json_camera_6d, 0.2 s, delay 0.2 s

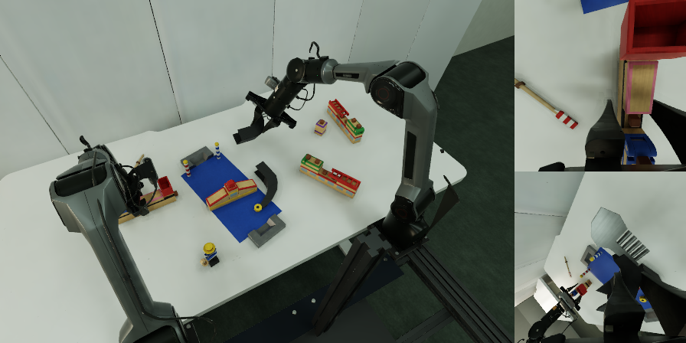R 8 -142 945, -48 50 72, 84 50 21, 33. L -342 95 918, 15 55 82, 49 68 -55, 57. Camera 804, 0 -63 -78
{"right": {"position": [0.008, -0.142, 0.945], "rotation": [0.251, -0.708, 0.660, 0.840, 0.498, 0.214], "gripper": 0.033}, "left": {"position": [-0.342, 0.095, 0.918], "rotation": [0.861, -0.481, 0.166, 0.486, 0.683, -0.545], "gripper": 0.057}}

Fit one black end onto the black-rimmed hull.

{"right": {"position": [-0.008, -0.173, 0.910], "rotation": [-0.354, -0.883, 0.307, 0.769, -0.087, 0.634], "gripper": 0.000}, "left": {"position": [-0.336, 0.088, 0.913], "rotation": [0.861, -0.481, 0.165, 0.484, 0.678, -0.553], "gripper": 0.000}}
